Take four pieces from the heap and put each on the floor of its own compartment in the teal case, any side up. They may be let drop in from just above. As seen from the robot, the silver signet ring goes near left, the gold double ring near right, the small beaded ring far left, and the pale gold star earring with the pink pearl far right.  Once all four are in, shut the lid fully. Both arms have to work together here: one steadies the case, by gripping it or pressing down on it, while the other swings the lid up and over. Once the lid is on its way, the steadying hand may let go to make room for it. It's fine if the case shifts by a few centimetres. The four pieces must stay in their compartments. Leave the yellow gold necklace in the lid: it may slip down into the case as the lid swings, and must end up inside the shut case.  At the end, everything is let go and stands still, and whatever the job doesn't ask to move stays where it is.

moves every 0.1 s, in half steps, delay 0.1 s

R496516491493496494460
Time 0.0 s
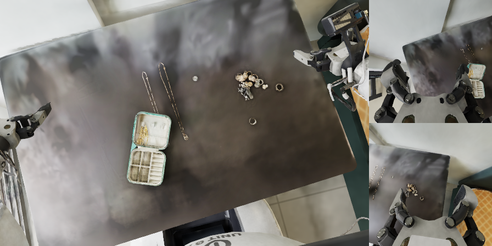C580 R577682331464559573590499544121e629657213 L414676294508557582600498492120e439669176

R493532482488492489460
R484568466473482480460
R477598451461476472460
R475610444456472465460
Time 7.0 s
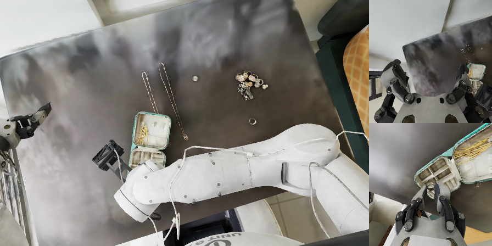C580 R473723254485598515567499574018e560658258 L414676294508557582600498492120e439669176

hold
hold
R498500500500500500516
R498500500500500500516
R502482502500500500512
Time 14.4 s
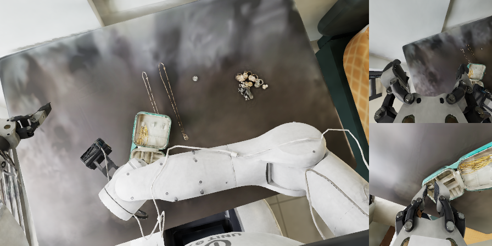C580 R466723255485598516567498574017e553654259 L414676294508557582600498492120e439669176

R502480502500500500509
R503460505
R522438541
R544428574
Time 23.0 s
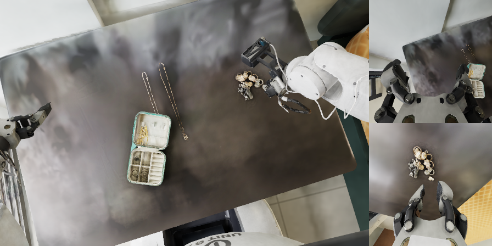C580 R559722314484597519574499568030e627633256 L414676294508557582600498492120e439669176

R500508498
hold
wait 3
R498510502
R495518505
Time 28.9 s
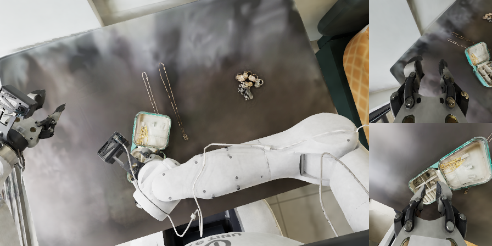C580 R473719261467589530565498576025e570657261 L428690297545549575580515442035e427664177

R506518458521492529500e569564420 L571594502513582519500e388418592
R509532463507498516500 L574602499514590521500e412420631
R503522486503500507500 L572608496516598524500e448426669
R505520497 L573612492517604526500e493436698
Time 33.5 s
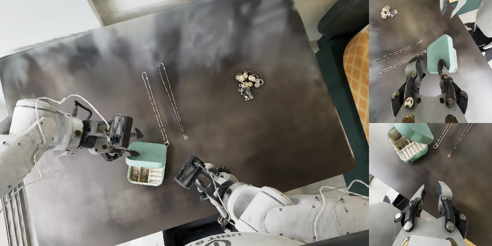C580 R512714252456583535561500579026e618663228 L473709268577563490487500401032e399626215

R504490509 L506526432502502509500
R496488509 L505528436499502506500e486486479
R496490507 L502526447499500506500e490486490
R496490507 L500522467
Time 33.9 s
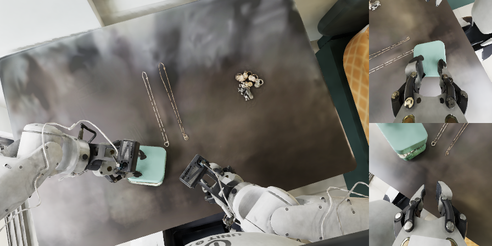C580 R513714252456583534561500579026e620662227 L474714257574567490486500401032e396624210

R496490507 L500518478
R496492507 L500516488
R497496504 L500516492
L500510500
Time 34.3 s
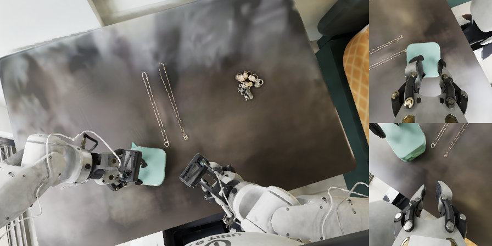C580 R513713253455582535561499579026e620662227 L474717253573567490486500401032e395623209

L500506500e504494513
L500506498e502494511
L500506498
L500506498
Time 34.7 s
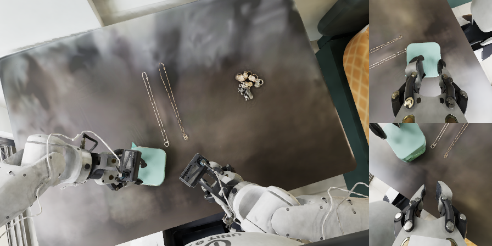C580 R513712253455582536561499579026e620662227 L474717253574567490487500401031e395622209

L500506498
L500506498
L500506498
L500506498
L500506498
L500506498
L500506498
L500506498
L491478502
L485450505
L443434527
L409432545
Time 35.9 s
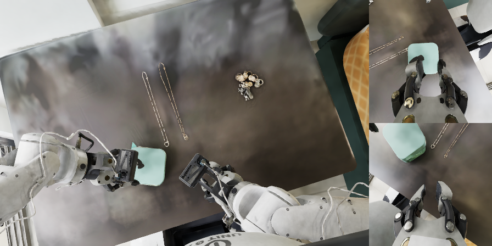C580 R513712253455582536561499579026e620662227 L472711253573567488486499401031e394620208

L413454546
L440472533
L473488515e500480510
L488496508e500484510
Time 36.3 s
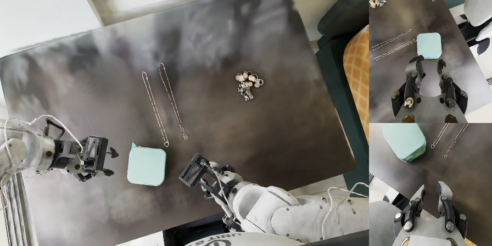C580 R513712253455582536561499579026e620662227 L458703260573567489486500401031e392614206

hold
hold
hold
hold
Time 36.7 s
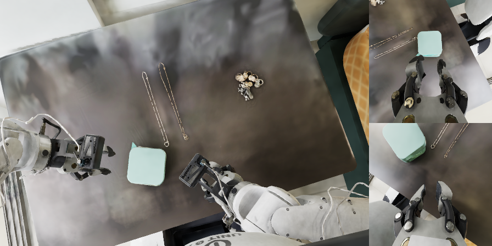C580 R513712253455582536561499579026e620662227 L457703260573568490486500401031e392612207

hold
hold
hold
hold
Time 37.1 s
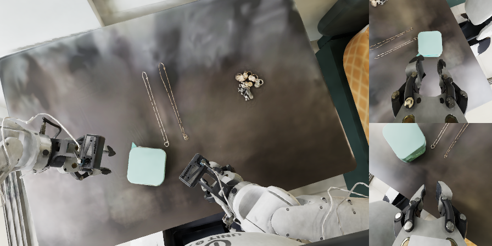C580 R513712253455582536561499579026e620662227 L457703260573568490486500401031e392612207

hold
hold
hold
hold
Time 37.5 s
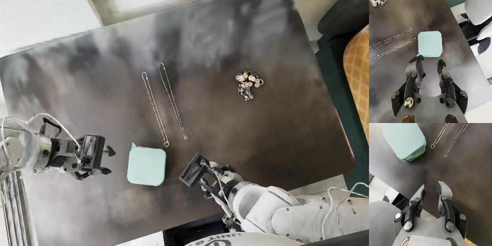C580 R513712253455582536561499579026e620662227 L457703260573568490486500401031e392612207

hold
hold
hold
hold
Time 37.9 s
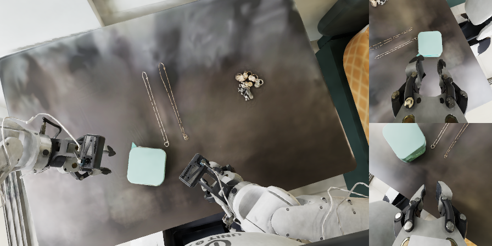C580 R513712253455582536561499579026e620662227 L457703260573568490486500401031e392612207

done
